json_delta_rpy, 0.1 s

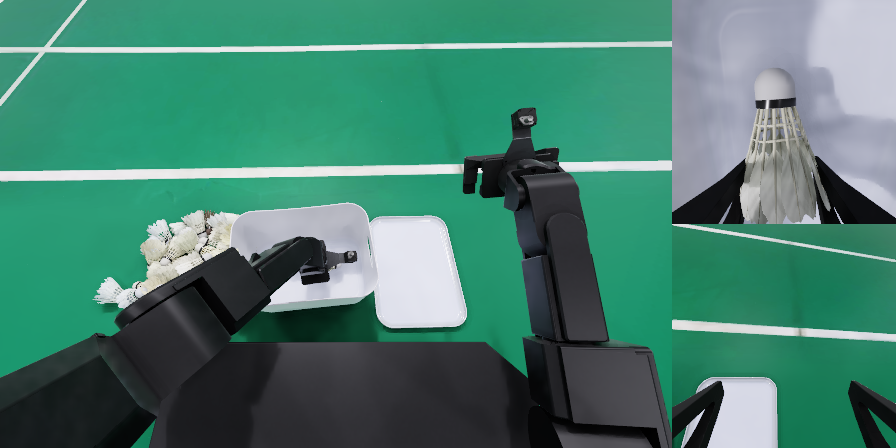R 601 -281 369, 83 -11 -54, -2 -98 17, 99. L 521 72 45, 24 -4 -97, -96 -13 -23, 46. Base. Camera 219 24 798, 50 0 -86, 0 -100 0

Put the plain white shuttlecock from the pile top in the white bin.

{"left": {"position": {"x": -0.6, "y": 1.2, "z": -3.5}, "rotation": {"roll": 0.3, "pitch": 0.3, "yaw": 0.1}, "grip": 0.44}}
